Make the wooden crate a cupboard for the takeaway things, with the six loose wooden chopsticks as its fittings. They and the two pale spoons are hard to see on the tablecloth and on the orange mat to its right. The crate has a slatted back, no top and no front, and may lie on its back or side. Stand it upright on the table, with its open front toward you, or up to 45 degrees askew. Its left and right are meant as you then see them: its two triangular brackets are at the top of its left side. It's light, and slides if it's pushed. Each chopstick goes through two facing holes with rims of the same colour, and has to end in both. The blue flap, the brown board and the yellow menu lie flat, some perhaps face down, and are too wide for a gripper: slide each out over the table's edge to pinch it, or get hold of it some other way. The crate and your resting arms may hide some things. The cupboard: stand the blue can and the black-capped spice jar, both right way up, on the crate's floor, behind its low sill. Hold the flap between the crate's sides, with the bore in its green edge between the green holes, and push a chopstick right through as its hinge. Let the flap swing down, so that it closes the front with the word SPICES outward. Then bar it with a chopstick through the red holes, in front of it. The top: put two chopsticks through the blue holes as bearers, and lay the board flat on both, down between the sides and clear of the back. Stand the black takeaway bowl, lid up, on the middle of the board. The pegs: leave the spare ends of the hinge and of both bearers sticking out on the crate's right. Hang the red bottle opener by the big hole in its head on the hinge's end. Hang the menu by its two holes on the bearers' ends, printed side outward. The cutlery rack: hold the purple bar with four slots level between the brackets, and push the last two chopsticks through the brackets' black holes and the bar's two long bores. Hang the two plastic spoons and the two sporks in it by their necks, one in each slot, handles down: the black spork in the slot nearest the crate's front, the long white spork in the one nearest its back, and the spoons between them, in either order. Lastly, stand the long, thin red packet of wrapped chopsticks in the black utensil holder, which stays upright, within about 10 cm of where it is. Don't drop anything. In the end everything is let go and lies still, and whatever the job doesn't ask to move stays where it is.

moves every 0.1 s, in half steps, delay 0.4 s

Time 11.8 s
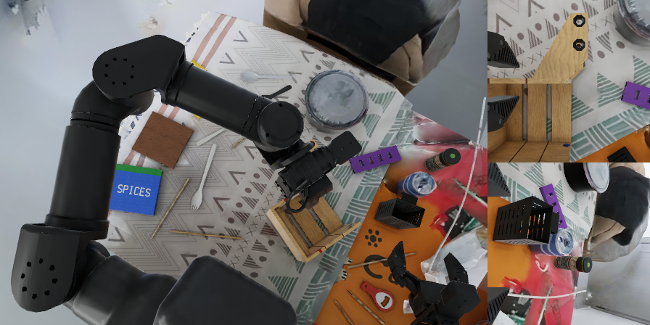C578 R607727251519560578597501476108e540712146 L535724280501600499555498416037e455644313

L501502502500500500473
L500502500501500502492
L500502500500500500493
L500502500500500500493
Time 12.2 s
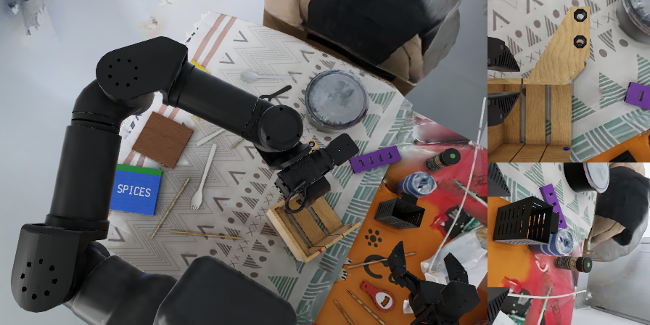C578 R607727251519560578597501476108e540712146 L535726280500600499555499416008e456644313

L500502500500500500493
L500490500
L500480500
L501460502
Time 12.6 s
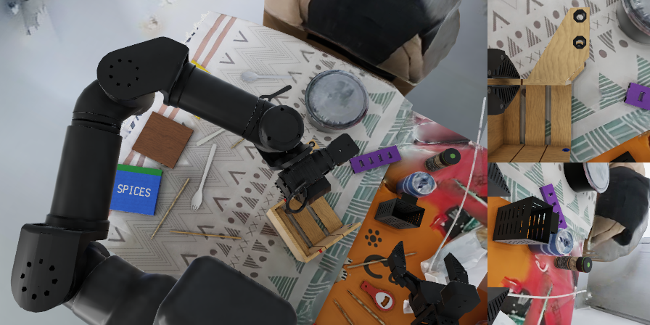C578 R607727251519560578597501476108e540712146 L535726280500600499555499416007e456644313

L503446501
L506454501
L506468501
L503484501e499484498
L503490501
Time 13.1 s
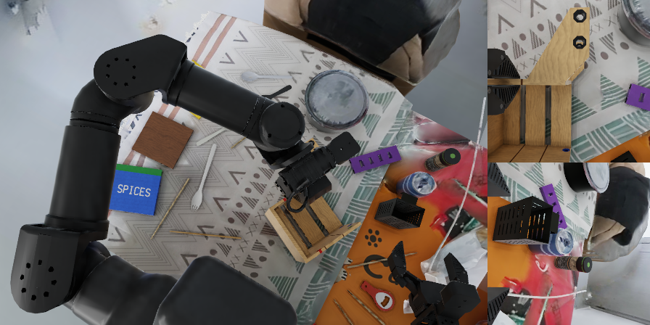C578 R607727251519560578597501476108e540712146 L534721280499600499555500417007e456642313

L500496500
hold
L502496499
L502496499
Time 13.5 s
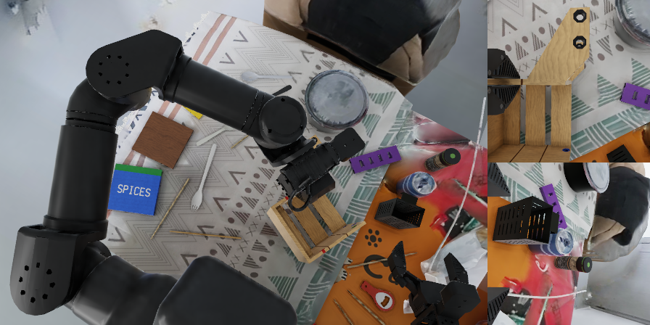C578 R607727251519560578597501476108e540712146 L535717280500600499555500416007e455639313

L502496499
L502496499
L498496501501500494493
L496494500505500490493
L484490505513500480493
L478486502516502470493
L467486500521504463493
L463486498523504459493
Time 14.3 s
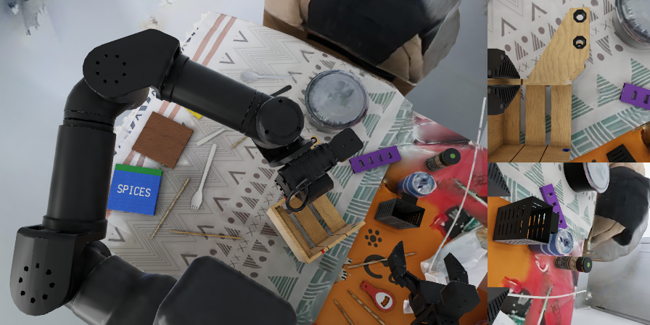C578 R607727251519560578597501476108e540712146 L534717281503600501555500417007e451638313

L459488496523504459493
L461494495523504459493
L467500497522504460493
L471506500522504460493
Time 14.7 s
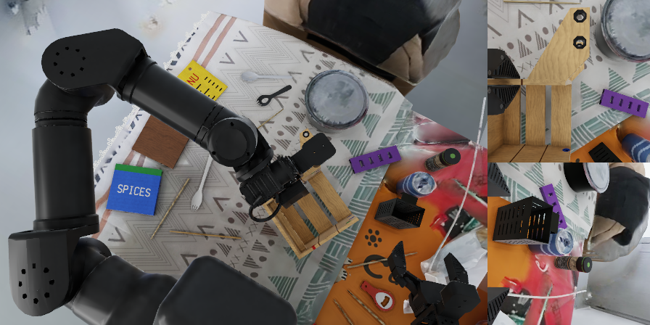C578 R607727251519560578597501476108e540712146 L529714283528594517554499416007e434641315

L481516503522504460493
L484524505520502461493
L491534508518502462493
L498538511518502462493
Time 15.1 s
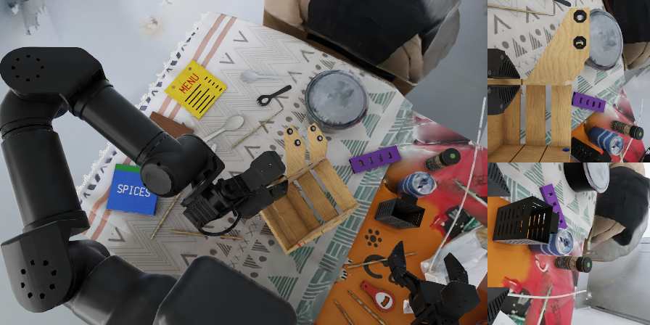C578 R607727251519560578597501476108e540712146 L524712286557575533552499414007e414651312

L506548520521500463493
L510554527521500463493
L516556525521502463493e523582480
L517552527523500461493e539590479
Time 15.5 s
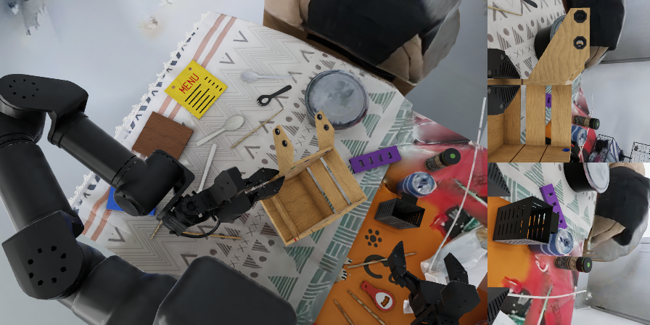C578 R607727251519560578597501476108e540712146 L524715289578547542548499413007e402666306

L516550525520500465493
L516546521518500472493
L509540513509500485493
L504532507503500493493
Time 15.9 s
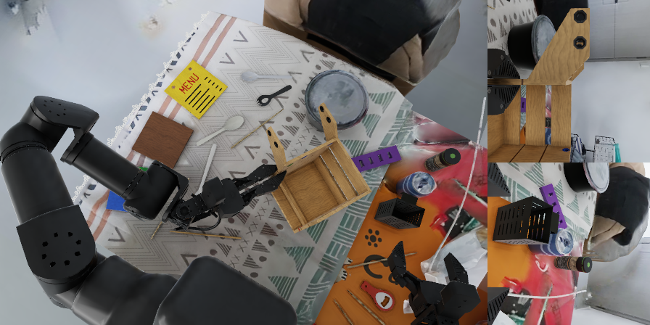C578 R607727251519560578597501476108e540712146 L527724294587515547548500412007e404680301

L503518501
L503506498
L503496498
L503492498
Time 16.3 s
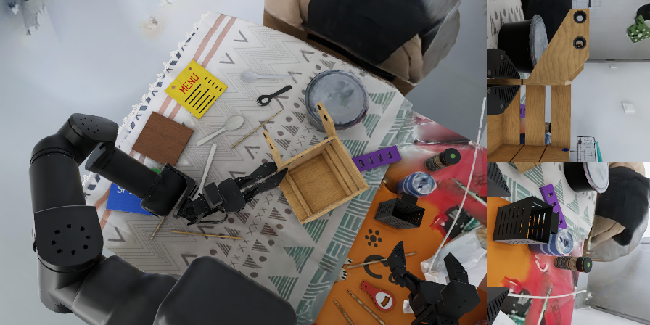C578 R607727251519560578597501476108e540712146 L529734297588501548548500412007e411691299

L504490495
L503490498
L503490498
L503490498
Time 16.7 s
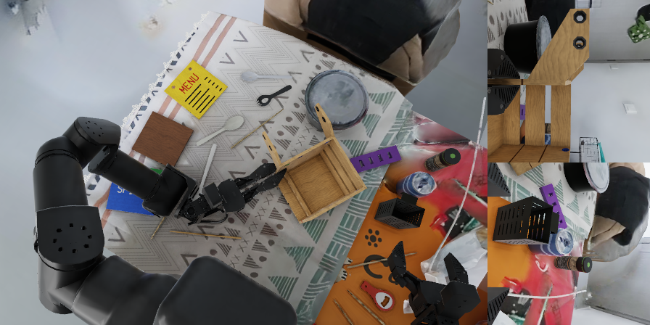C578 R607727251519560578597501476108e540712146 L529736297588501548548500412007e412693298

L503488498
L503488498
L503492498
L503492498
L503492498
L503492498
L503492498
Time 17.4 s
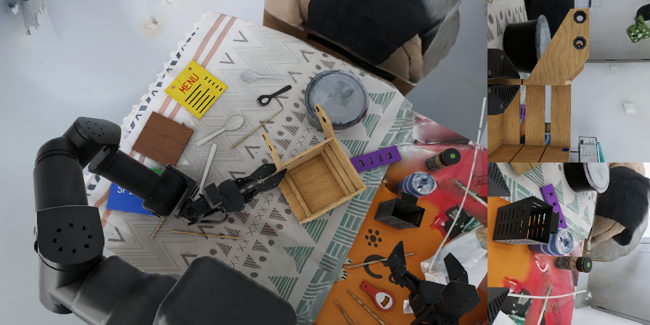C578 R607727251519560578597501476108e540712146 L529735297588501548548500412007e413693298

L502494499
L500496500
hold
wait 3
L498504501
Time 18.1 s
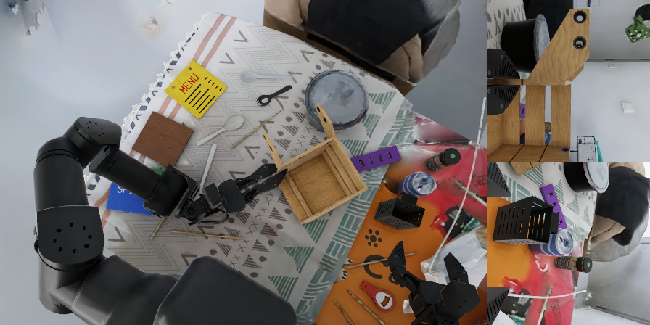C578 R607727251519560578597501476108e540712146 L529735297588500547547500412007e413693298

L497510499
L497514499
L499516498
L499516498
L499516498
L501512497
L502512499
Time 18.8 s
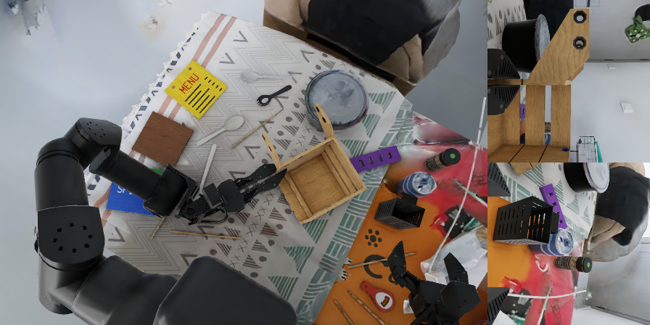C578 R607727251519560578597501476108e540712146 L529736297588499548548500412007e413694297

L500510500
L499512498
L499512498
L501514497
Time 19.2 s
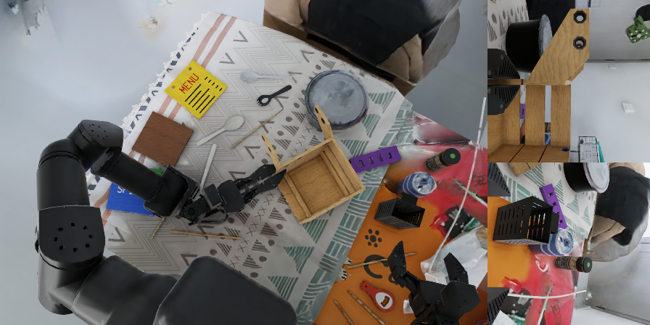C578 R607727251519560578597501476108e540712146 L529738297588499548548500412007e414695297

L499516498
L500500500500500500493
hold
hold
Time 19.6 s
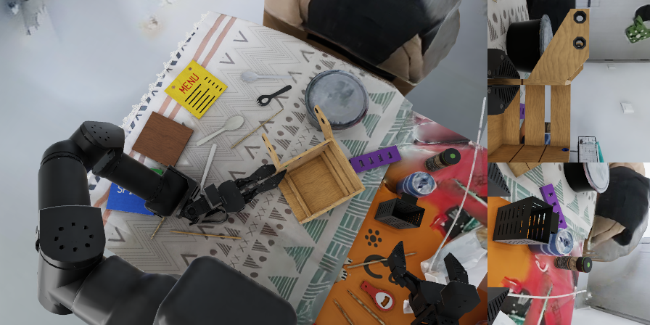C578 R607727251519560578597501476108e540712146 L529738297588499547547499412007e414696296

hold
hold
hold
L500502500500500500507
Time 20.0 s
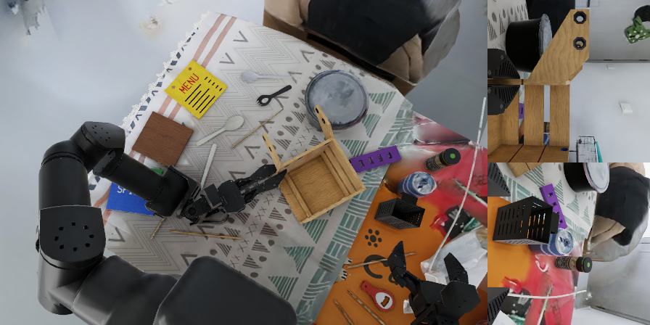C578 R607727251519560578597501476108e540712146 L529738297588498547547499412007e415696296

hold
L500502500500500500514
L500502500500500500510
L500506500501500502520
L498506501501500502514
L496506498501500502510
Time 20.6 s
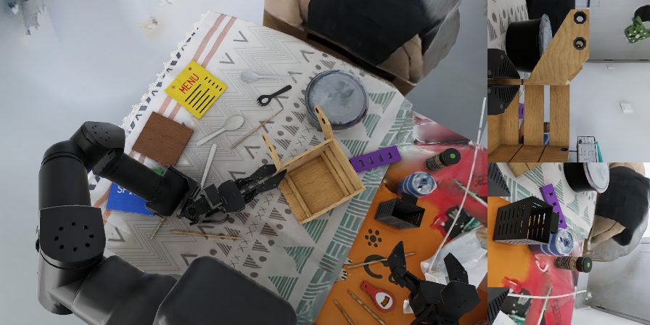C578 R607727251519560578597501476108e540712146 L529738297588498547547499412009e415696296

L493506497
L469508485
L445508474
L444512469
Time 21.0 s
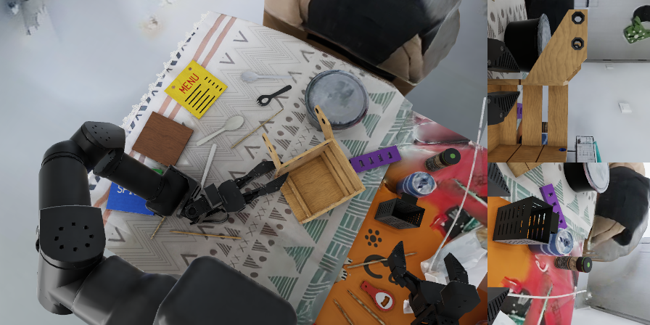C578 R607727251519560578597501476108e540712146 L530737297588497547547499412027e414696296

L454510473
L469508482
L478510488
L488506493e486502490
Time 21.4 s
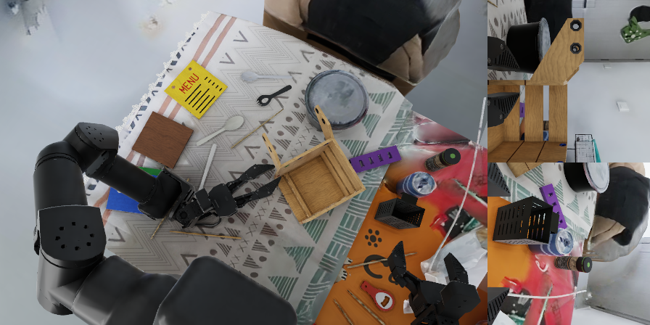C578 R607727251519560578597501476108e540712146 L522738293588497547547500412028e410695295

L492506495e487504492
L497504499
L497504499
L497506499
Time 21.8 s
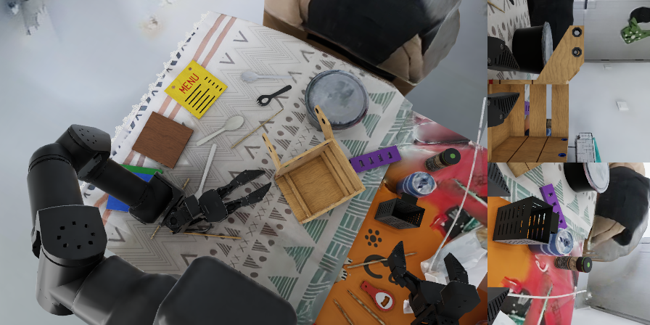C578 R607727251519560578597501476108e540712146 L518738291588497547547500412028e407695294

L497506499
L497506499
L497506499
L497506499
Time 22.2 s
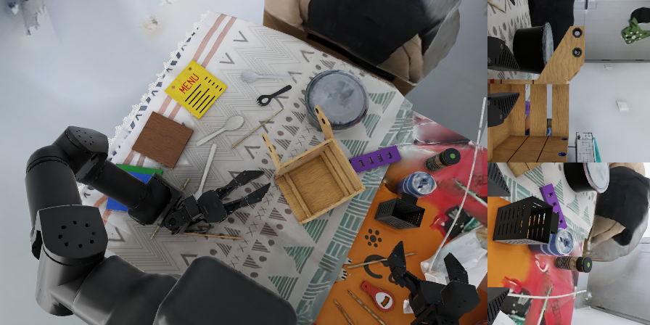C578 R607727251519560578597501476108e542712146 L518738291588498547547500412028e406695293

L497504499
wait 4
R500498507497494502500
R501498513492490505500
R506492532485478510500
R504488547479468516500
R514480562473462517495
R516478573469458518495
R525476591466468503492
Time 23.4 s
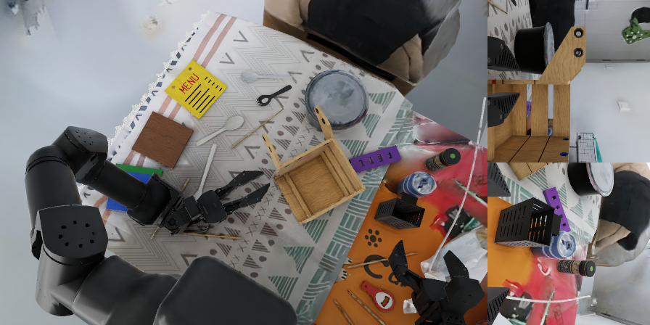C578 R606728253508566575599506484108e555709150 L517738291588498547547500412028e406695293

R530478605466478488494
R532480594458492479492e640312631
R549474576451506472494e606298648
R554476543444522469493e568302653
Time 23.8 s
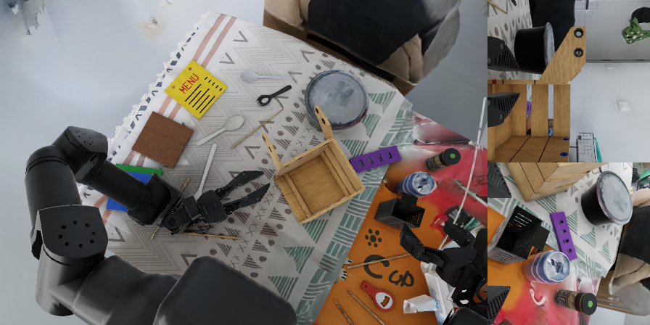C578 R607726267482579559598516508103e588696165 L517738291588498547547500412028e406695293

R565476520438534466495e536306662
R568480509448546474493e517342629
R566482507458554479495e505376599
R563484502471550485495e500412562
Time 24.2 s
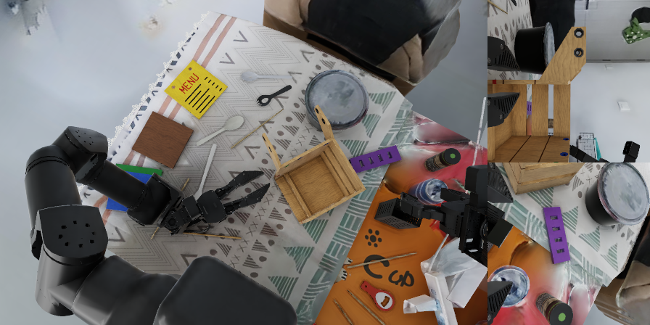C578 R606726282486591540599511510095e607673184 L517738291588498547547500412028e406695293

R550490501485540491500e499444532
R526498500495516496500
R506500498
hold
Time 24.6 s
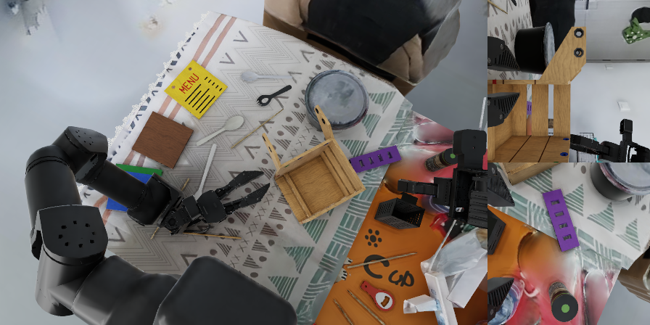C578 R611726284500598520599503485089e610656199 L517738291588498547547500412028e406695293

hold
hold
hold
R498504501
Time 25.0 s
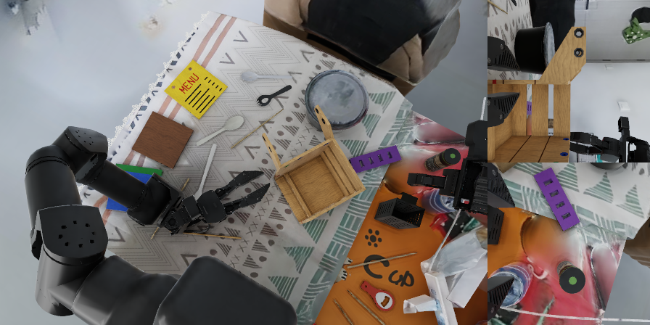C578 R615726284503598518598500478088e610651202 L517738291588498547547500412028e406695293

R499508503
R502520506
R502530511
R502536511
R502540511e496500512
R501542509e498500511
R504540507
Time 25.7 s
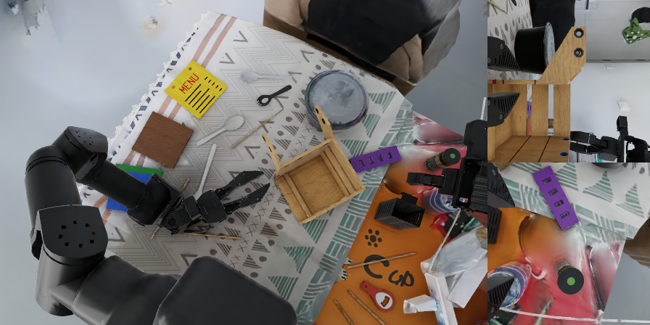C578 R615729286504598517598500478088e609652203 L517738291588498547547500412028e406695293

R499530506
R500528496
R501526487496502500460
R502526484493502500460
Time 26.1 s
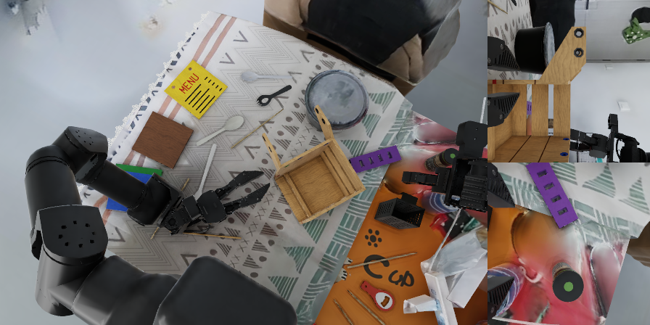C578 R616735289504598519598501478088e609653205 L517738291588498547547500412028e406695293

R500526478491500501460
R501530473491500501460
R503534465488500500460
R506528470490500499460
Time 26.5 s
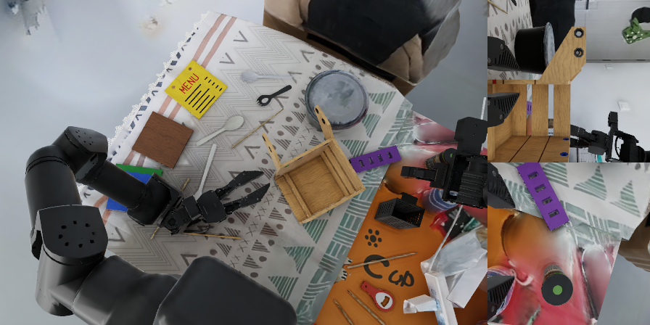C578 R615734292504598521598501478071e608654206 L517738291588498547547500412028e406695293

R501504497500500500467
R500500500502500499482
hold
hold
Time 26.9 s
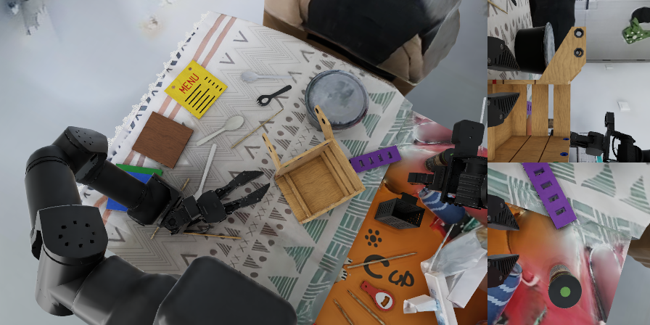C578 R615738288503599517598501478018e608654206 L517738291588498547547500412028e406695293

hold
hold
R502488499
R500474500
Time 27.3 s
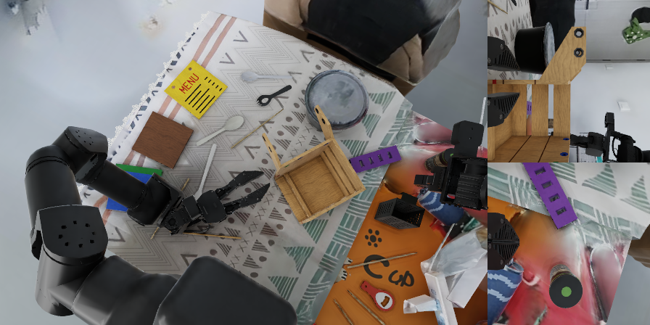C578 R615738288504598517598500478000e608654206 L517738291588498547547500412028e406695293

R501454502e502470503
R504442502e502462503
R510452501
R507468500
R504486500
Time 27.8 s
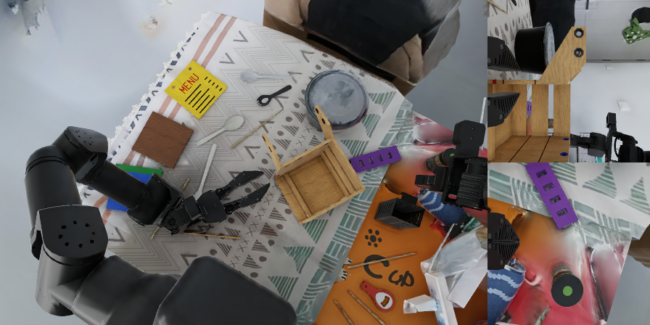C578 R614734288502598517598501478000e608652206 L517738291588498547547500412028e406695293

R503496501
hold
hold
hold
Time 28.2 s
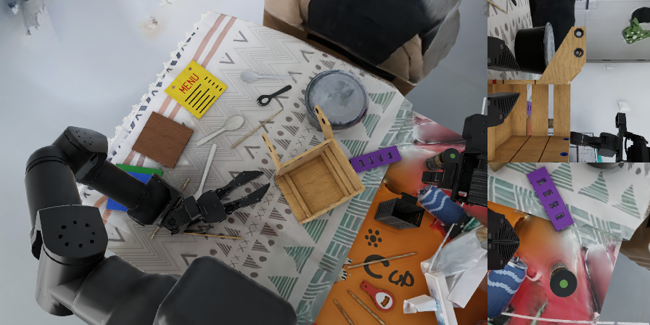C578 R615727288503598518598501478000e609648206 L517738291588498547547500412028e406695293

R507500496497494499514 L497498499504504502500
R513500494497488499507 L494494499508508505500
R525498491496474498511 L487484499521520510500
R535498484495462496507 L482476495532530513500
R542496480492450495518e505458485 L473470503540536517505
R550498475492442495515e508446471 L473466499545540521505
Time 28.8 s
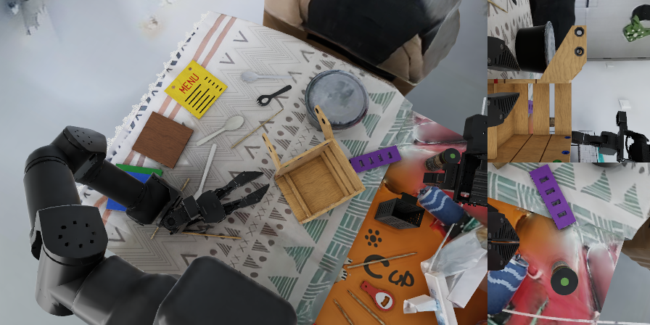C578 R617728287503599516598500482006e609647206 L517739290589499545545503411028e403692294

R563502464487434492523e508448464 L471462502547542522506
R563506454485430491517e508462461 L472462501546542520500
R547518455480432491527e505476475 L472464504547540517505
R530530459479444490520 L473466503547542517500
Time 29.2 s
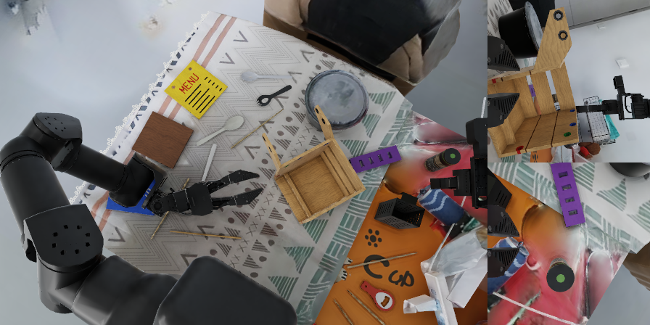C578 R624728285500599514599498510021e609644205 L512734288598503519517532407032e394679296

R505540475479456490531 L473468506549544516500
R491546487479462490523 L469470508548544514500
R486542493483468492527 L466478506546544513505
R486538490484474494517 L464486507546544513505
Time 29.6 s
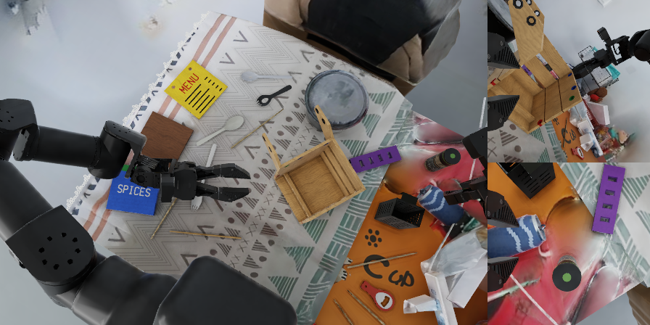C578 R633731278503600503585496553049e610639202 L505730286598518489481560422037e384666293

R490528492488484496514 L462492508546544513505
R491518497493490497508 L462496508545546511500
R498508497 L459504507544548509500
R496504498 L458508506544550509500
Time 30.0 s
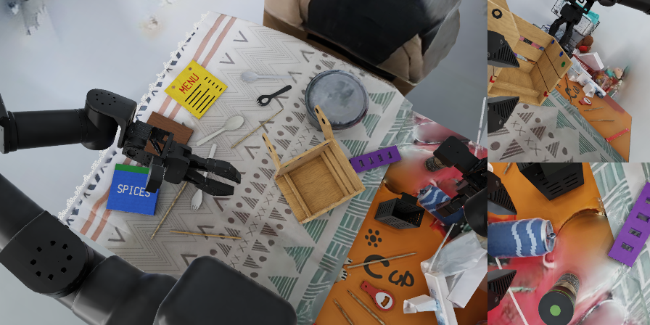C578 R632739276510599492570499571079e609639205 L497727284587536466452576457040e381660291

L456514505544550509500e520502520
L456516505543550508500e521504517
L452522503541550509505
L451524501540552510505
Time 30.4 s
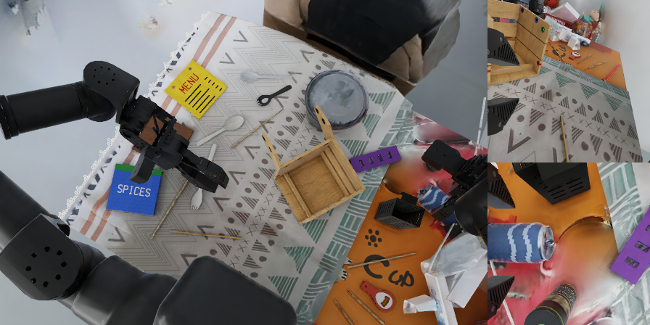C578 R631741276511599490567500574086e608639207 L487729284568556453437578502043e383658294

L452522500539554508506
L452522500540554507500
L451522498540554507500
L452522495540554510500
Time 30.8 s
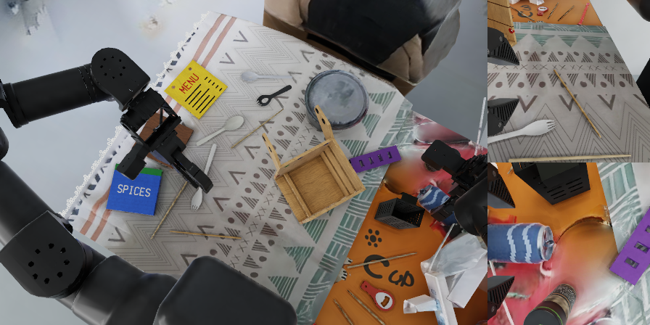C578 R631741276511599490567500574086e608639207 L475734284544575451441565547046e387657298

L451524498540554510500
L451526498539556508500
L453524497539554508505
L453524494539552508505
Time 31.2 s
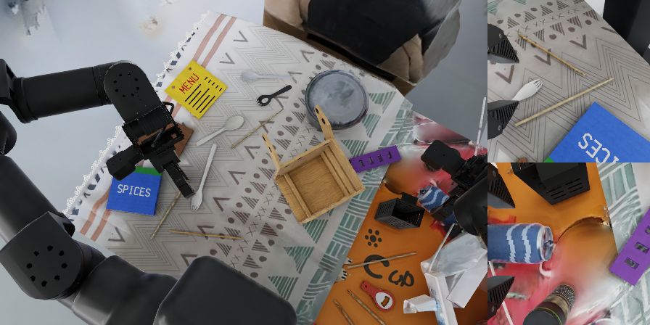C578 R631741276511599490567500574086e608639207 L464740284521590463462543582049e390656300

L457522492532544508505
L463518491523538506500
L477512494515524505500
L486508493509516503500
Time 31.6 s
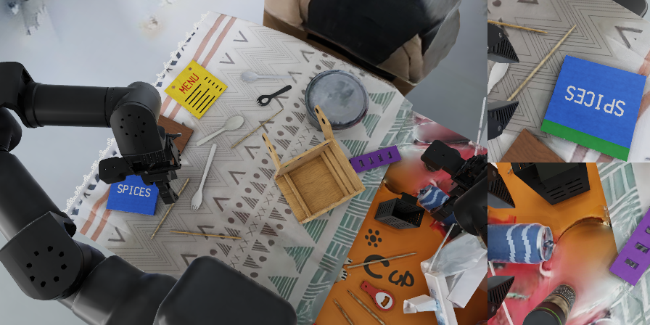C578 R631741276511599490567500574086e608639207 L454746285505599487495513599052e392657302

L493504497504508502500
hold
hold
hold
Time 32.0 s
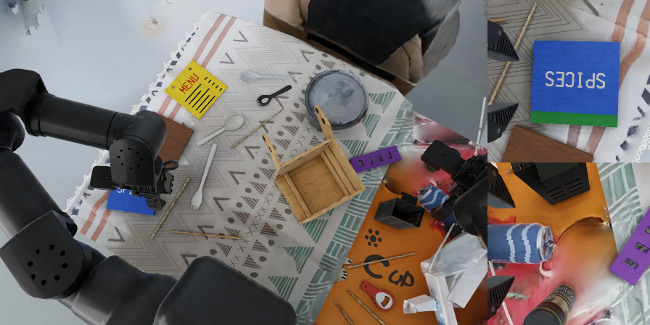C578 R631741276511599490567500574086e608639207 L449748284500600499513501599055e393658302

R502504499
R502510499
R503520498
R506528498
R505538497
R505542497498500501500
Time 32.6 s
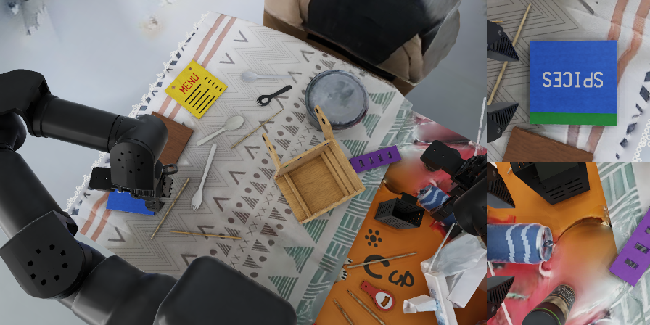C578 R631742276511599490567500574086e608640207 L448748284500600499515501599055e393658302

R504542495
R506540494
R504530495
R502520496
